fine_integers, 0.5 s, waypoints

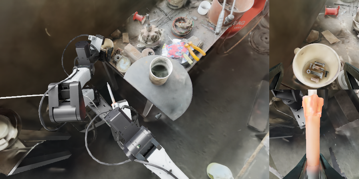R 14 28 185, 2 44 -90, 87 -45 -20, 18. L 252 398 93, 84 31 -45, 33 -94 -3, 98. Camera 9 -56 849, 22 20 -96, 67 -74 0
1416,2784,18542,-23634,-13753,-3523,1785,25183,39760,9256,-24819,-4013,-15214,9820

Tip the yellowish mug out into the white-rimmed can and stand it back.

1419,2833,18572,-23613,-13741,-3541,408,26415,39974,5783,-24773,-4235,-15744,9820
